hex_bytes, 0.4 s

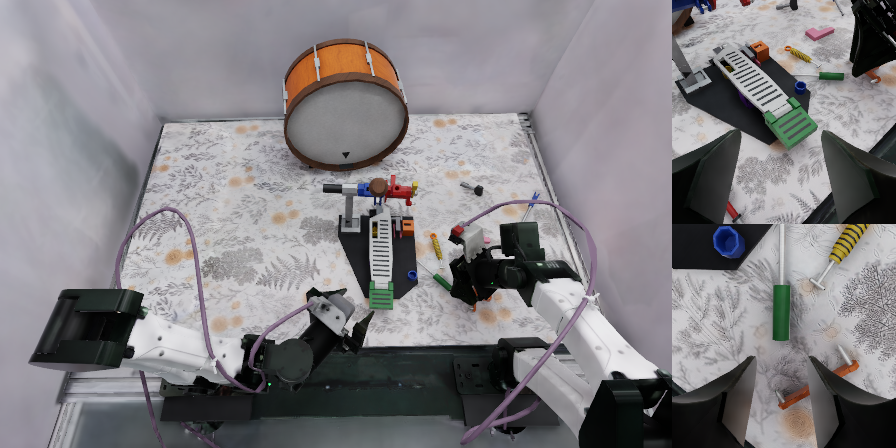R 261 804 314, -46 80 38, 75 12 65, 40. L 23 703 238, 64 8 76, 77 0 -64, 66. Camera 853, -2 86 51, 100 2 0

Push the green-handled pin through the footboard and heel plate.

80980688682681F83A8F57F7801801800800800419
